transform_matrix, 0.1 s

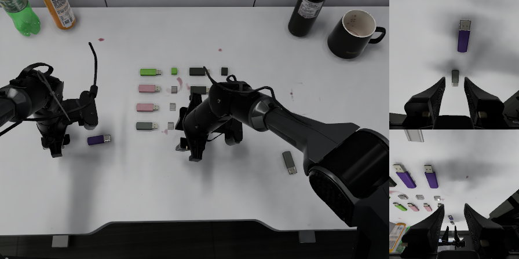R 296 10 57, -1 41 -91, -100 0 1, 42. L 305 289 38, -3 16 -99, -97 -24 -1, 41. Camera 0 -1 852, 37 -2 -93, 0 -100 2
right matrix: -0.003 -1.000 -0.006 0.296 -0.910 0.000 0.415 0.010 -0.415 0.007 -0.910 0.057; gripper: 0.042
left matrix: 0.240 -0.970 -0.033 0.305 -0.957 -0.242 0.162 0.289 -0.165 -0.008 -0.986 0.038; gripper: 0.041

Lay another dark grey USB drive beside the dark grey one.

right matrix: -0.006 -1.000 0.000 0.297 -0.906 0.006 0.423 0.012 -0.423 0.002 -0.906 0.059
left matrix: 0.231 -0.972 -0.035 0.303 -0.958 -0.233 0.166 0.290 -0.170 -0.004 -0.986 0.032; gripper: 0.042
